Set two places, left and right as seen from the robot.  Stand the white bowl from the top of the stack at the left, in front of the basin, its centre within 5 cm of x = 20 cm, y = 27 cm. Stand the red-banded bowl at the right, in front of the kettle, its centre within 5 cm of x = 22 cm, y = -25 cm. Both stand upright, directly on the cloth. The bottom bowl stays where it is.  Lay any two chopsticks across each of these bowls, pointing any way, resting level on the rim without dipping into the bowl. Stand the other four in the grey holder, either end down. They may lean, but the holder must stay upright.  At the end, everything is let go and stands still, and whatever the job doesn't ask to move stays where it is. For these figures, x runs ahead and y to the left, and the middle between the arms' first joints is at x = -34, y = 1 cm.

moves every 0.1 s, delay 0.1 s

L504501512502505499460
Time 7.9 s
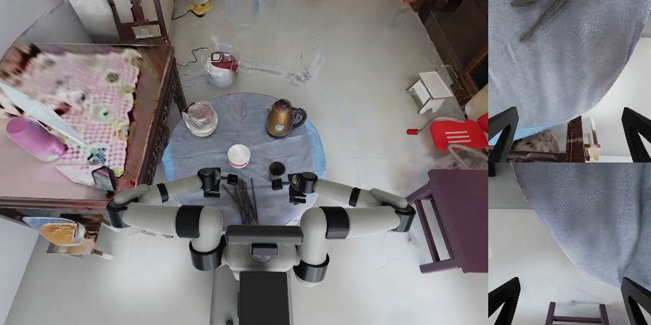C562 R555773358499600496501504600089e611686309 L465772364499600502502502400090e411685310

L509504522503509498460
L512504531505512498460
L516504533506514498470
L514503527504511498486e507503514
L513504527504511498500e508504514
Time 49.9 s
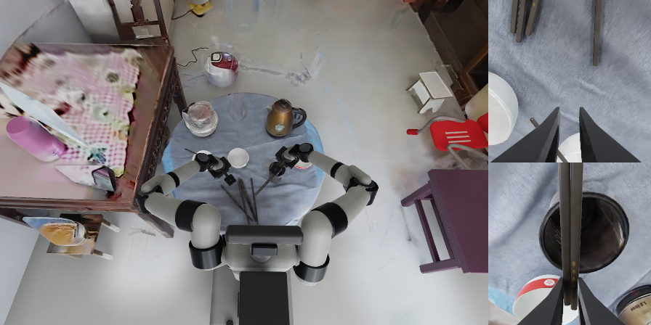C562 R549788405497599513426489567012e595697332 L471799395508599509422512438016e421705327

R516499506501507501490 L505500492499503501500
R517500506501507501490 L507500493500504501500
R517500506500507501490 L507500493500504501500
R517499507501508501490 L507500492499504501500
R515499506501507500490 L506499493500503501500
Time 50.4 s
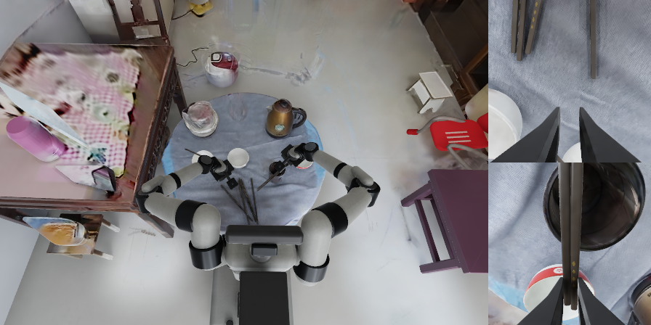C562 R556788408497599514434487574012e596697331 L474799391507600507419510442016e421705327

R515499505500507501490 L507499493500504501500
R515499506500507501490 L507500492499504501500
R518499507501507500490 L506500493499503502500
R518500506501507501490 L509500492500504501500
R517499506501507501490 L510500492500504500500
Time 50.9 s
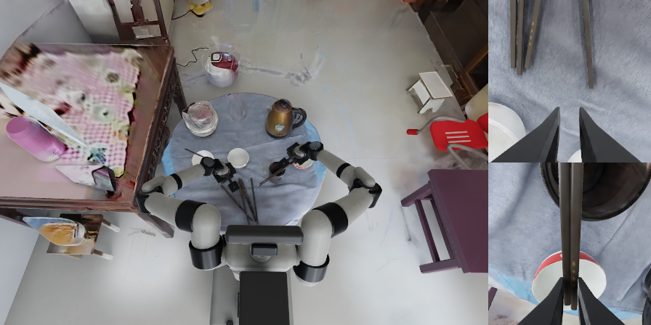C562 R563788411498599516441486580012e597697330 L477800388505600506416508446016e421705327

R517499506501507501490 L508500493500504501500
R515499506501507501490 L508499494500504501500
R516499506500507501490 L509499493499504501500
R516499506500507501490 L508499493499503501500
R517499506501507501490 L508500492500504501500
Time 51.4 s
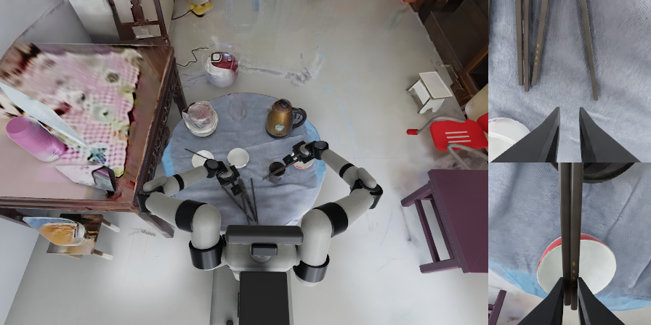C562 R570788414498599517449484585012e598697330 L481800384505600505413507451016e422705327

R516500505501507501490 L509500492500504501500
R517500506500508500490 L508500493499504501500
R518500506500508500490 L509499493500504501500
R515499505500506501490 L508500493500504501500
R513500504500506501490 L509500492499504501500
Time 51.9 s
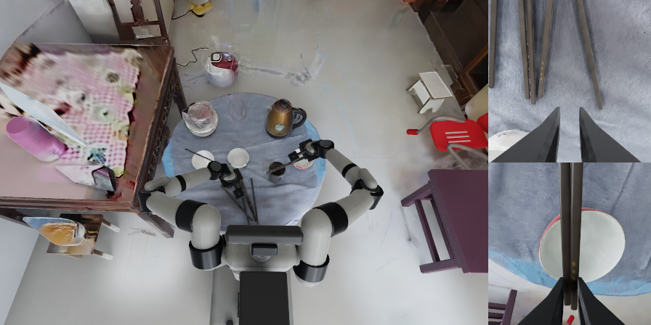C562 R578788417499598518459483590012e598698330 L485800380504600504410505457016e423706327

R514500505500506501490 L507500493499503501500
R515499506501507501490 L509500492500504501500
R515499506501507501490 L509501491500504501500
R513500505501507501490 L508500492500504501500
R516500506501507501490 L508500493499504501500
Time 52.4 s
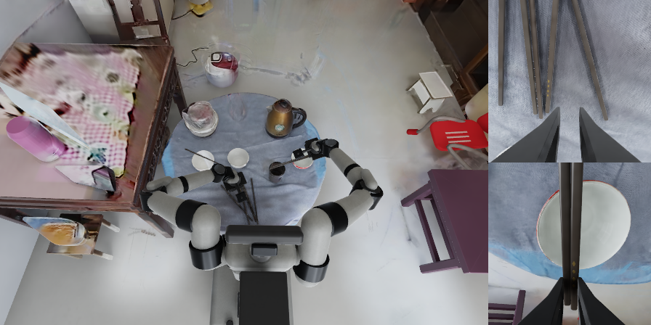C562 R585788419501598519468482593012e599699330 L488801376503600503408504462016e423706328

R513499506501506501490 L507500494499503501500
R512500506500506501490 L508501493500504501500
R510501506500507502490 L508502491500504501500
R511501505501507502490 L509502491499504501500
R512502504500506501490 L509501493499504501500
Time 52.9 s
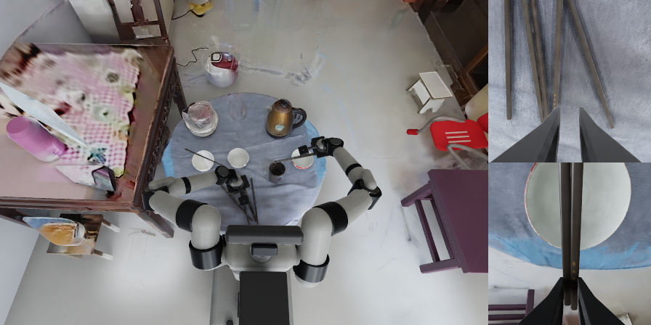C562 R592788422502598521478480595012e598700330 L492802373502600502406502467016e425707329

R511501505500506501490 L507502492499504501500
R509500505501506501490 L506503492499504500500
R507501504501505501490 L506502493500503500500
R507501503500504501490 L506501494500503500500
R505503502500503501490 L505503494
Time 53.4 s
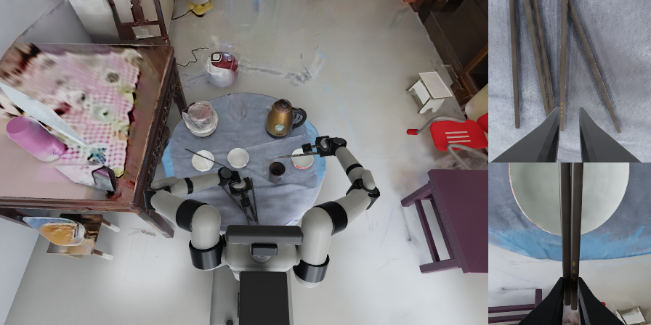C562 R597789423503598521486479597012e597702331 L495803371501600501404502471016e426708330

R501505502500503501490 L503504497
R500507501 L502505497
R500506502501503501490 L502506497499501501500
R501504502 L501506497
R502504502 L500505497
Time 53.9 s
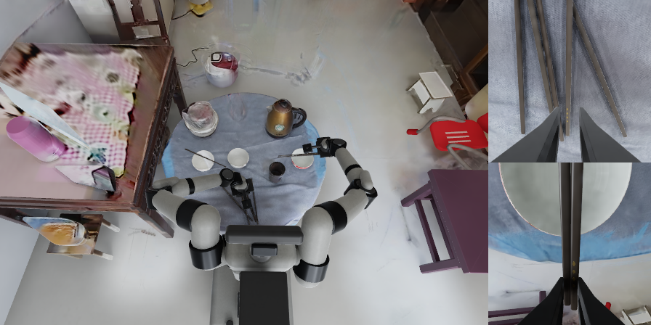C562 R598791424502598521490479597012e596703332 L497804370501600502404502473016e427709330

R502504502500502500490 L500505496
R502504502500502500490 L500506497
R500504501500502500490 L500506498499501501500
R501504501501502500490 L499506498
R503504501501503500490 L500505497
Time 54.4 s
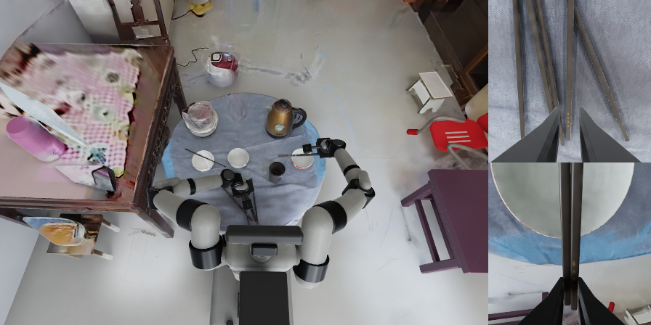C562 R599794424502598521493479597012e595705333 L497805370501600501404501473016e427710331

R503504501 L500505496
R502504502 L501506496
R501503503501502500490 L500506497
R501503502 L500505497500501500500
L500503497
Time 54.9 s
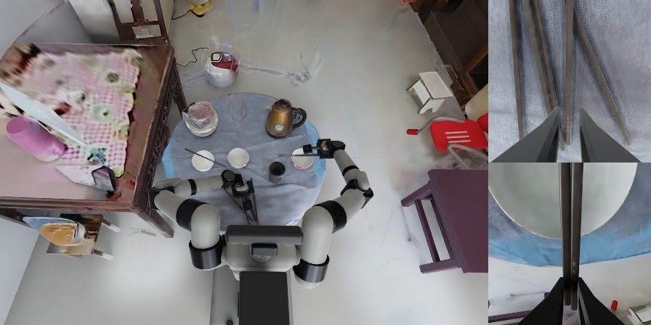C562 R599796424503598522496478598012e595706333 L497807369500600501403500474016e428711331

L500502497
R501499502 L500502497
R501498502 L500502498
L500501498
hold
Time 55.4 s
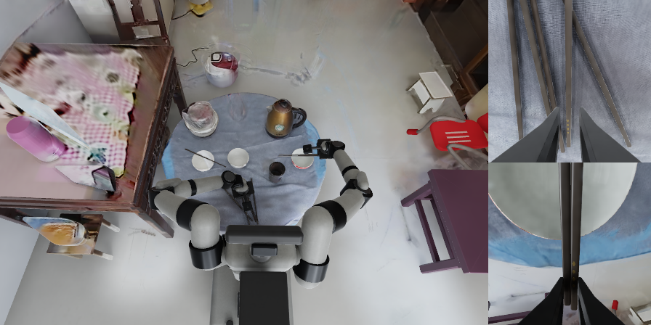C562 R600796425503597522496478597012e594707333 L497807369500600501403500474016e428712331

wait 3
R501502500 L502505497
R501505501 L503510494
R500507501 L504513491
R499508499 L503511493
R498509499 L502512498
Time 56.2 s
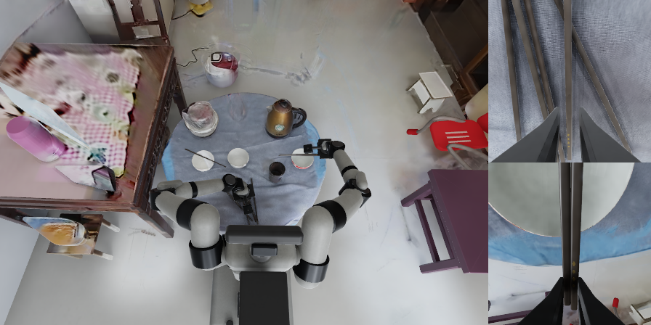C562 R601797425504597523498477597012e594708334 L498811366500600501403500475016e429714330

R499508500 L501514501
R499509500 L500515501
R497509500 L501512500
R497508499 L501509500
R498505499499500501515 L502505500499500500484
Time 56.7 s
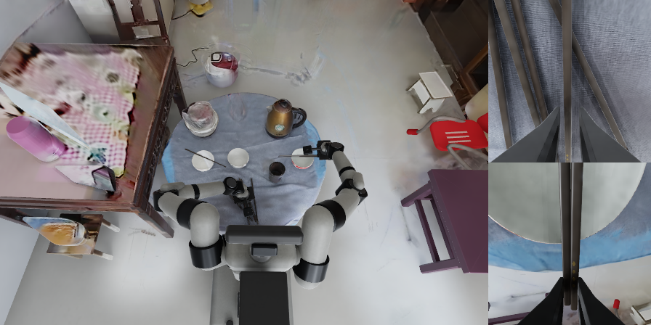C562 R601801426504597523498477597012e592710335 L498817366500600501403500475016e430717331

R499503499499500501515 L501502501500500500484
R499501499499499500513
R498502498
R498502498
R498502498
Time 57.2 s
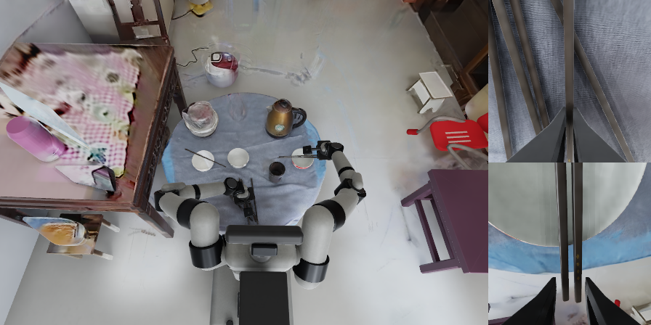C562 R601801426504597523498477597025e591711335 L498818366500600501403500475006e431718331

R499501498
R499495498500499500540 L500497501
R498489498500499500540 L500494500
R498485498500499500540 L500493500
R502482499500500499530 L500492500
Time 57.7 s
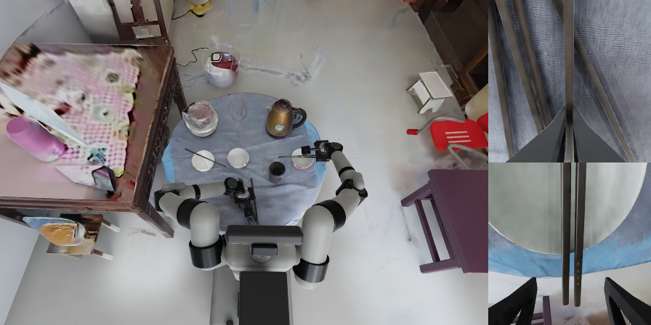C562 R598800426502597523495477597065e592709335 L499818365501600501403501475006e431718331

R502482498499500499518 L498492501
R496488496499498499506 L497491502
R492492494499496499500 L497490502
R489495493498495499500 L496489502
R491494493498495499500 L496489503500498500496
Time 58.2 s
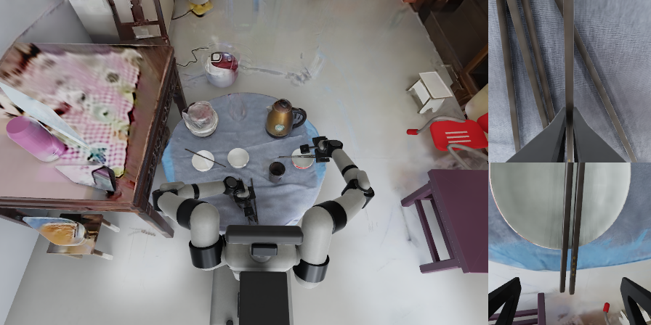C562 R595794425502597523489478597088e595705333 L499815365501600501403501475006e430716330

R490493494499494499500 L497489503
R490493493499494498500 L497489503
R494496495499497499500 L498491504
R494496496499497499500 L496492506501498501496
R492496494498495499500 L493491507501496500496
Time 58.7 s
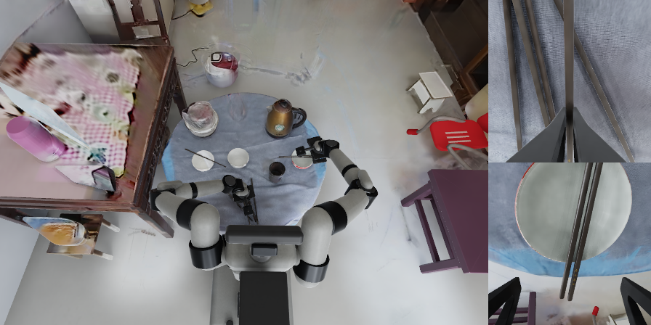C562 R589792422502598522480479596088e597702332 L498811365501600500403501475006e428714330

R489496493498494498500 L492490509501496500496
R487496493499494499500 L492490510501496500496
R489496493499494498500 L493490509501496500496
R491496493499494498500 L493490509501496500496
R491497494498494498500 L493491510501496499496
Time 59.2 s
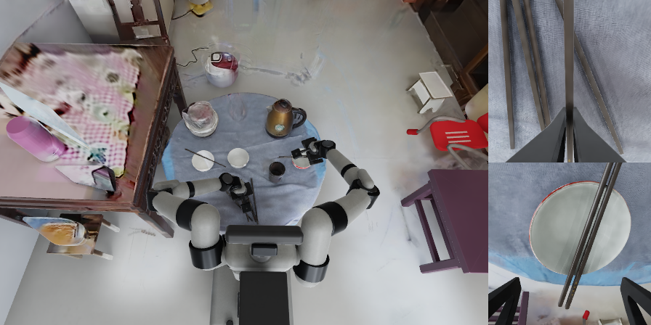C562 R583791420501598520470481594088e597701331 L495808367501600501405501470006e426711329

R490498493498494498500 L493491510501496499496
R488498493499494498500 L493491510502495499496
R485498493499493498500 L493491509502495499496
R489497493498493498500 L493491510501496499496
R490497494498494498500 L493491510501496500496
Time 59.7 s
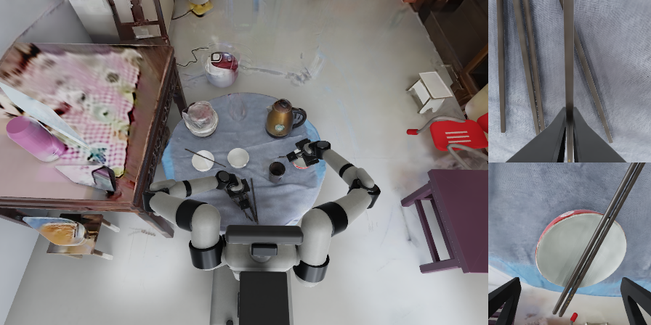C562 R576790417502598519460484590088e597699331 L492806370502600502407503464006e424709328

R488498494499494498500 L493492511501496499496
R488499493499493498500 L492493509501496499496
R487499492498493498500 L492493510502496499496
R488499493498494498500 L491493509501496500496
R486498494499493499500 L492492510501495500496
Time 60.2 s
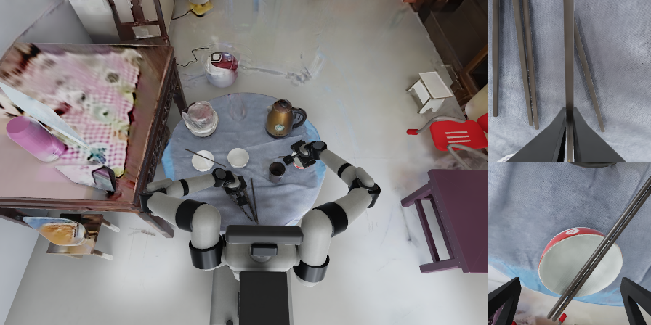C562 R571790414503599517450487586088e597698331 L488804374503600503409504459006e423707327

R485499493499493499500 L492492511502495499496
R485499493499493498500 L491493510502495499496
R485499493498493498500 L492493510501496499496
R485499493498493499500 L493493511501496499496
R485499494499493498500 L493493511501496499496
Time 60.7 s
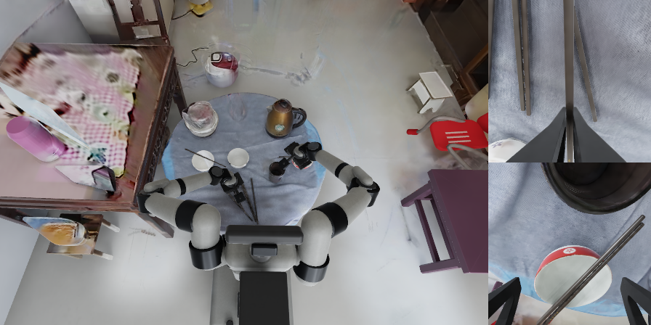C562 R564789411502599516441489580088e596697331 L485802377504600505412506454006e421706326

R486500493499493498500 L490494510501495500496
R485499493499493499500 L490494510501495500496
R486499493498493498500 L490494511502495500496
R486499493498493498500 L490495512502495500496
R484499493499493498500 L489495511501496499496
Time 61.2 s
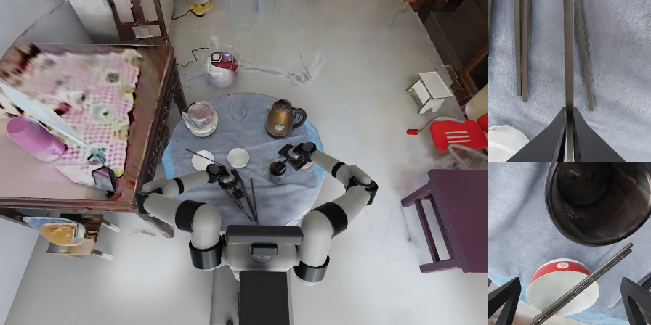C562 R557789409503599514432492573088e595697332 L482800380504600506414507449006e421704325

R485499493499493498500 L490495511501496499496
R486500493499493498500 L490495510501496500496
R486499493499493498500 L491495509501496500496
R486500492498493498500 L491495511502495499496
R486499493498493498500 L489496512502495499496
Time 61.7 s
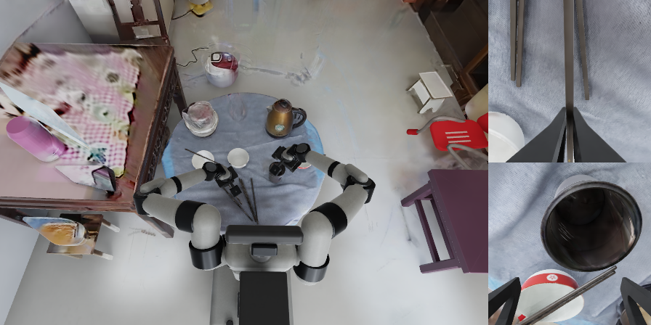C562 R550789406504599513424494565088e593697334 L478800383505600507417508444006e420704325

R486499493499493498500 L489496511501495500496
R485499493499493499500 L490496509501495500496
R485500492498493499500 L491496509501496499496
R486500493499493498500 L490497510501496499496
R487500493499493498500 L489497510501495500496
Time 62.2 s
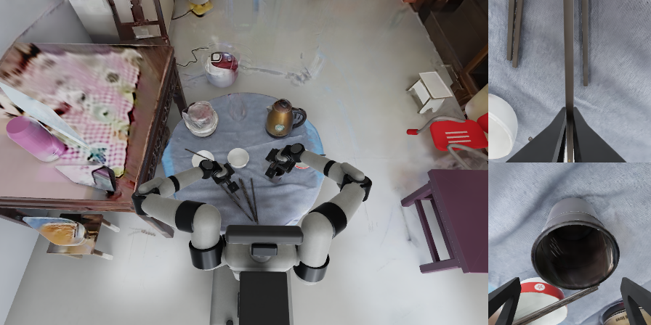C562 R543789403504599512417497556088e591697335 L474798388505599510421510439006e419703324

R486499493499493498500 L491497508500496499496
R486499493499493498500 L492496509501496499496
R485499492499493498500 L490496510501496499496
R485499492498493498500 L491498508501496499496
R486499493498493498500 L490498509501495499496
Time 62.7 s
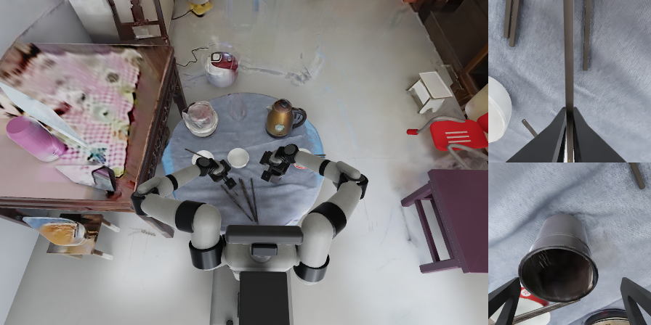C562 R536789400505599510411499546088e588697337 L470797392505599511425512435006e419702324

R487500494499493498500 L491498507500495499496
R488500494499493498500 L491498508500496499496
R488500493499493498500 L490498509501496500496
R487499493499493497500 L491498508501496500496
R487500493499493497500 L492498507501496499496
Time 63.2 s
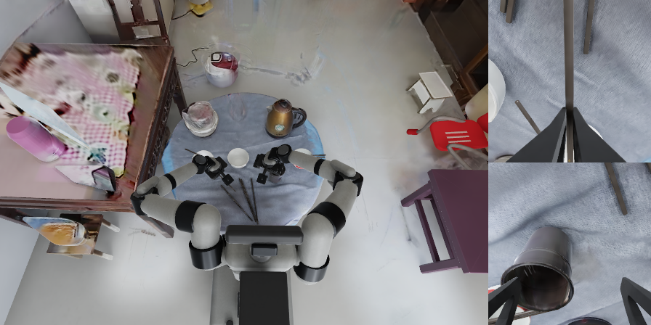C562 R528789397505599509407502536088e585698339 L466797395505599513429513431006e419702324

R486500493499493498500e495505503 L490497509501495499496
R488500494499494498500 L489497509501495499496
R488502493499494498500 L490498509501495499496
R485500493499493499500 L490498508501495499496
R486500493499493498500 L490498508500495499496
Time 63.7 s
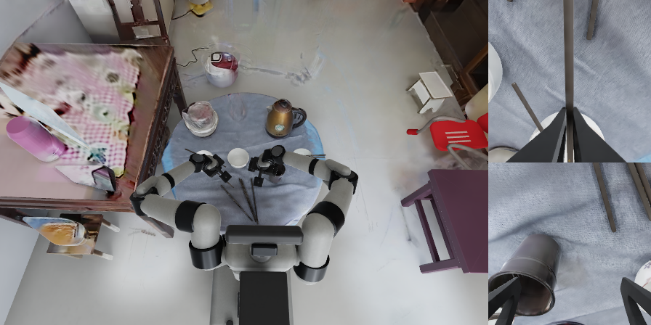C562 R522790394508599508403505525088e582699341 L462797399506599514433515427006e418703324

R487500494499493498500 L490498509501495499496
R487501494499493498500 L491498509501496500496
R488502494499494498500 L494498507500496499496
R488502494499494498500 L491497509500495499496
R488503493499493498500 L491497509501496499496
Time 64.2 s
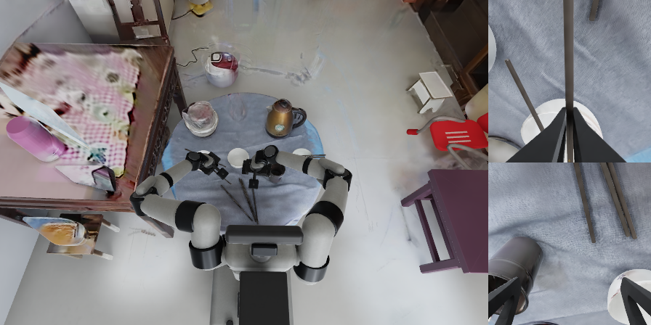C562 R514789392508599508401507514088e577701343 L457796402506599515438516423006e418703324

R488505493498493498500 L493498508501496499496
R488505492498493498500 L494499508501496499496
R489504493499494498500 L494498508501496499496
R489505493499494498500 L494497508501496499496
R490507493499493497500 L493497509501496498496
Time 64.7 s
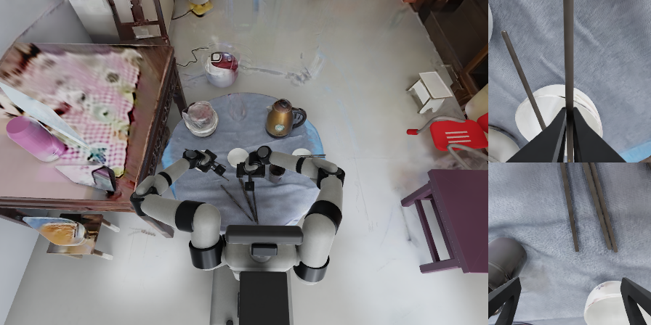C562 R507791389509599507400509502088e572702345 L453796405505598517442517420006e418703324

R489508492499493497500 L492497510501495498496
R488507492499493498500 L493498509501495499496
R488507493498493498500 L495498508501496499496
R490507494498494498500 L496498508500497499496
R490507494499494498500 L493498509501496499496
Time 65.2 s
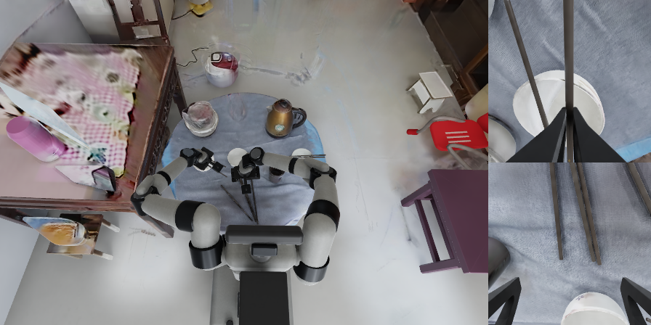C562 R502794386511599506401511491088e567705347 L449795409505598519448518417005e419704325

R489508494499493498500 L494498508501496499496
R489509493499493498500 L495498507500496498496
R489509493499494498500 L494498508500496498496
R491508493499494499500 L494497508501497499496
R492507494499495499500 L497498505501498499496
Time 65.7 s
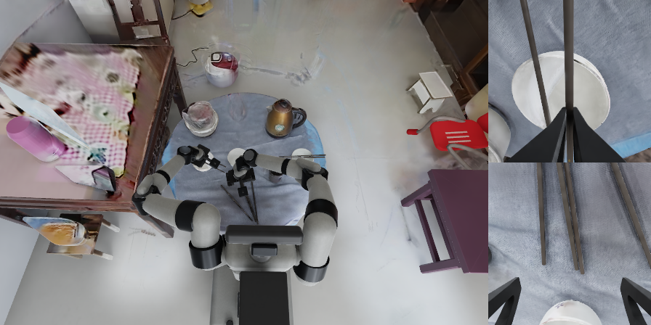C562 R496797384513599506403514480088e561707347 L445795412505598520453520414005e419705326

R493507495499496499500 L498498505500498499496
R495505496500497499500 L499498504
R496505496500497499500 L500499504
R497507497 L501500503500499499496
R497508497499498500500 L500501503
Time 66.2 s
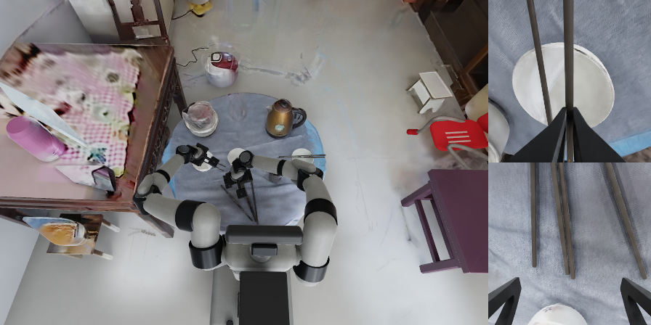C562 R494800383514599507404515475088e557709348 L444795414505598521455520413005e420705326

R497508496499498500500 L499501502
R497507497499498500500 L499501502500499499496
R496506497 L500500503
R497505497499498500500 L500499503
R497505497 L501499503501499499496
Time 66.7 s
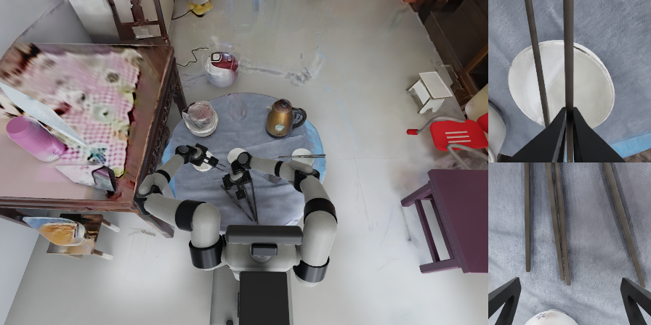C562 R493803383515599506405516472088e555711348 L443796414505598520456520412005e420706326

R497505497500498500500 L500500503
R496506497 L500500503
R496506497499498500500 L499500503
R497506497 L499499504
R497505497499498501500 L499500504501499499496
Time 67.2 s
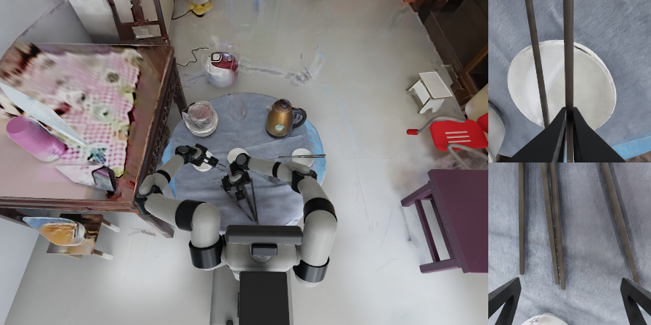C562 R492805382516599507406517470088e552712347 L442797415505598520457521412005e420707327

R497505497 L500500503
R497505498499498500500 L500500502
R497503498 L500499503
R496501498 L500498503
R498501498 L501498502
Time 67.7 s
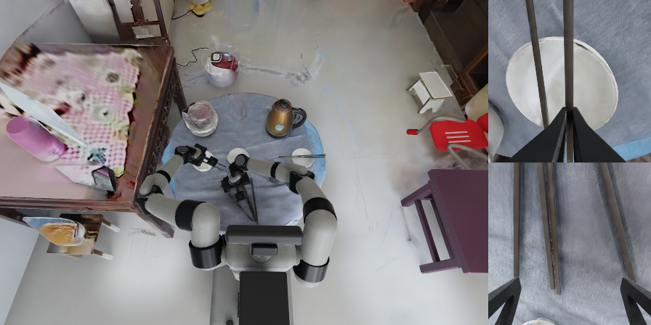C562 R491807381516599506407517468088e551713347 L442798415506598521458521412005e421707327

R499501499 L501499502
L501498502
hold
hold
hold
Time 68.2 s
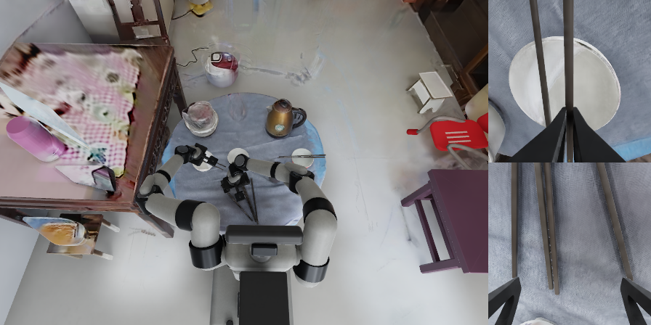C562 R491807381515599506407516467088e550714347 L442797416506598521458522412005e421707327

R495504497 L500501500500499500496
R491507496
R487509494 L500502501
R487508494 L500503501
R488508495 L500503501
R494511498 L499504500
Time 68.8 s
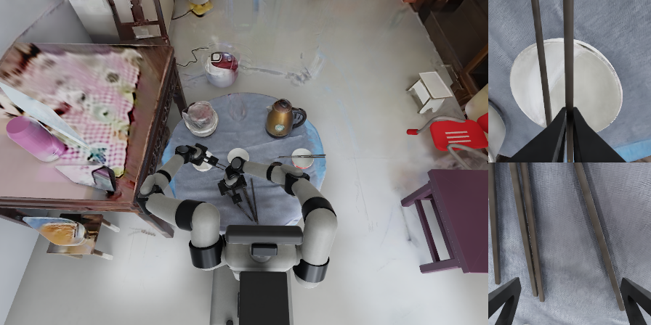C562 R486810379515599505407516466088e547716346 L443798416506598521458522412005e421708327

R499514500 L498505501
R502511501 L498505501
R502507501 L499506501
R502504502 L500507501
R508503503 L500506500
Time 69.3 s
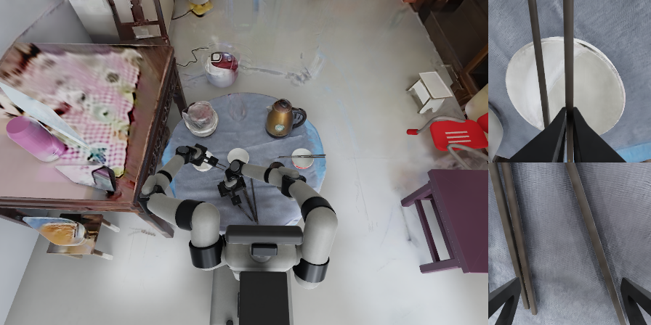C562 R486815379515599506407516467088e545719346 L442800416506597522459522412005e422709328

R513501504 L500505499
R517501506 L500504500
R515500506 L499503500
R507502504499500504500 L499503500
R502504501497499509500 L499504500
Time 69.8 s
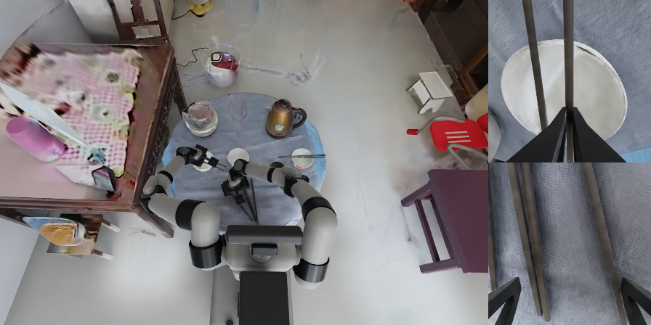C562 R490816380513599505407514467088e547719346 L442802416506598521458522412005e422710328

R503506501496500511500 L499504500
R504506502496501511500 L500504499
R502503501498501506460 L500502500500500500516
R503501500499501501460 L499501500500500500516
R501500500500500500460 L499501500500500500513
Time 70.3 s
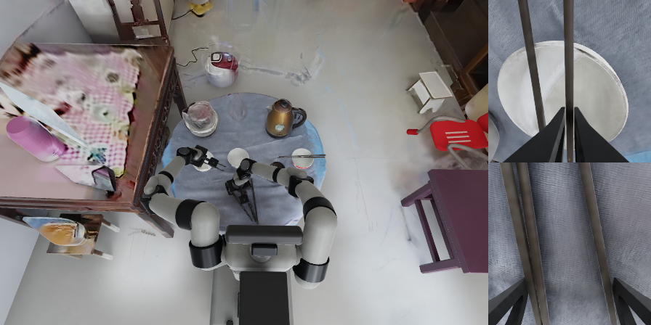C562 R491819381499600500406499466063e551719346 L442803417506598521458522412013e423711328

R500499501500500500460
R500499500500500500463
R500499501500500500479
R500500501500500500482
R501500501500500500482
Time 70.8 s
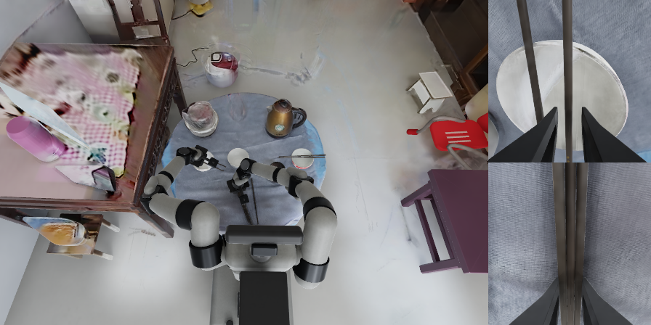C562 R491818380499600500406499466019e551719346 L442803416506598521458522412020e423711328

R501500500500500500482
R500494500 L500498500
R501488501 L500496500
R502484501501501500490 L500495500
R505484503 L501494500
R505485504 L500494499
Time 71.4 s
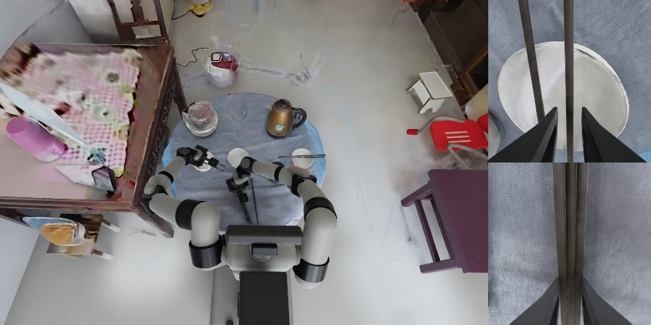C562 R490813380497600500406497465019e554717346 L443803417506597522458522412020e423711328

R505490503 L499495498
R505490504503500500490 L499494499
R507489505505500500490 L499494499
R509487506505501500490 L499493498
R509487506505502500490 L499494498
